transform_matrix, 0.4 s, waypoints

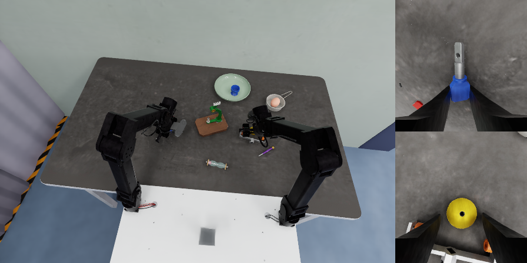R 383 -198 13, 43 1 -90, 7 -100 2, 62. L 360 219 19, 32 1 -95, -88 39 -29, 27. Camera -181 40 911, 52 3 -86, 9 -100 1
right matrix: 0.900 0.068 0.431 0.383 0.070 -0.997 0.011 -0.198 0.431 0.021 -0.902 0.013; gripper: 0.062
left matrix: -0.363 -0.875 0.319 0.360 -0.923 0.385 0.007 0.219 -0.129 -0.292 -0.948 0.019; gripper: 0.027

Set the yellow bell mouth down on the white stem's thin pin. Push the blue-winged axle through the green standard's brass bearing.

right matrix: 0.764 -0.004 0.645 0.390 -0.003 -1.000 -0.004 -0.198 0.645 0.001 -0.764 0.014
left matrix: -0.364 -0.875 0.319 0.360 -0.922 0.386 0.007 0.219 -0.129 -0.292 -0.948 0.019; gripper: 0.006
